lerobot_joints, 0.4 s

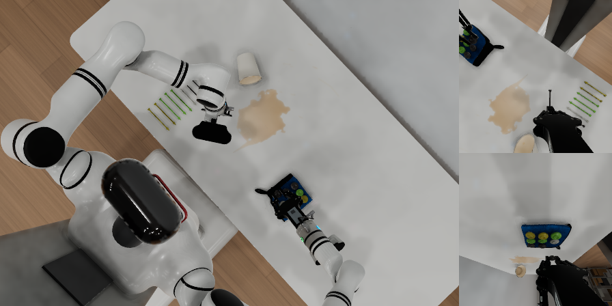R joints 17 75 36 55 147 -57 -126, 266 -207 61, 14 74 -66, -98 18 -1, 20. L joints -71 -97 153 71 -79 -67 82, 318 95 62, 0 1 -100, -52 85 1, 2. Camera 197 -74 1321, 5 5 -100, 69 -72 0
{"right_j1.pos": 16.8, "right_j2.pos": 75.4, "right_j3.pos": 36.2, "right_j4.pos": 54.8, "right_j5.pos": 147.0, "right_j6.pos": -56.6, "right_j7.pos": -126.3, "right_grip.pos": 32, "left_j1.pos": -70.7, "left_j2.pos": -96.8, "left_j3.pos": 153.1, "left_j4.pos": 71.1, "left_j5.pos": -78.5, "left_j6.pos": -67.1, "left_j7.pos": 82.4, "left_grip.pos": 3}

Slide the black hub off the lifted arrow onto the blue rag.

{"right_j1.pos": 16.6, "right_j2.pos": 80.2, "right_j3.pos": 37.3, "right_j4.pos": 43.7, "right_j5.pos": 148.0, "right_j6.pos": -62.2, "right_j7.pos": -131.2, "right_grip.pos": 52, "left_j1.pos": -66.5, "left_j2.pos": -88.6, "left_j3.pos": 154.6, "left_j4.pos": 66.5, "left_j5.pos": -84.7, "left_j6.pos": -64.7, "left_j7.pos": 149.0, "left_grip.pos": 0}
